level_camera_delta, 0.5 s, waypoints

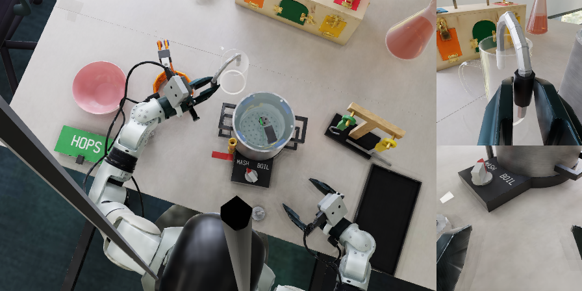R 189 896 64, -66 36 66, 74 11 67, 82. L -11 821 306, 87 8 49, 49 1 -87, 16. Camera 936, 0 98 20, 100 0 0

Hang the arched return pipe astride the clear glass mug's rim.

L502523498498501500484
